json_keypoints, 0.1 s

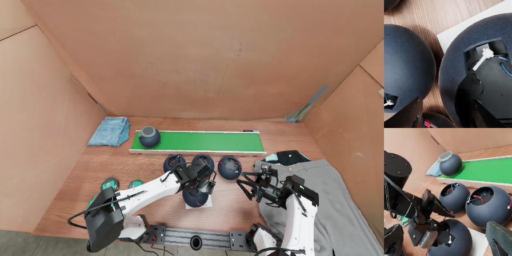R 193 -175 260, 53 83 -16, 66 -52 -53, 75. L 223 10 116, 32 -22 -92, -88 28 -38, 42. Camera -46 13 850, 64 5 -76, 6 -100 -1
{"right": {"points": [129.6, -275.0, 279.1, 161.4, -150.1, 284.8, 224.4, -199.8, 234.3]}, "left": {"points": [183.6, 36.7, 226.2, 195.3, 18.5, 104.2, 249.9, 1.2, 127.7]}}

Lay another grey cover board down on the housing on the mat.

{"right": {"points": [129.6, -275.0, 279.2, 161.6, -150.3, 284.7, 224.2, -199.7, 234.6]}, "left": {"points": [176.2, 60.0, 246.2, 184.6, 39.9, 124.2, 240.1, 23.0, 146.7]}}
